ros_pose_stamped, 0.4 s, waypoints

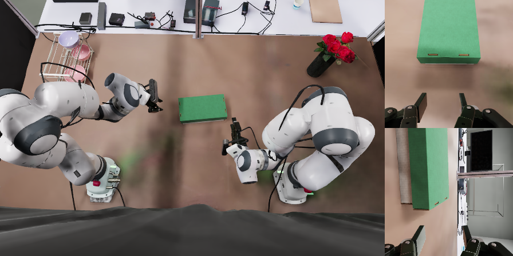R 269 -200 120, 96 15 -25, 24 3 97, 58. L 355 213 140, 6 -50 -87, -99 -13 0, 50. Camera -147 4 1219, 32 2 -95, 3 -100 -1
right_pose: {position: {x: 0.2686, y: -0.2003, z: 0.1196}, orientation: {x: 0.516, y: 0.598, z: 0.467, w: 0.398}}
right_gripper: {position: 0.0576}
left_pose: {position: {x: 0.3549, y: 0.2132, z: 0.1399}, orientation: {x: 0.726, y: -0.637, z: 0.194, w: 0.171}}
left_gripper: {position: 0.0502}

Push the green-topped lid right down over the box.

right_pose: {position: {x: 0.2687, y: -0.2002, z: 0.1198}, orientation: {x: 0.515, y: 0.598, z: 0.467, w: 0.399}}
right_gripper: {position: 0.0578}
left_pose: {position: {x: 0.3565, y: 0.2133, z: 0.1401}, orientation: {x: 0.727, y: -0.637, z: 0.195, w: 0.169}}
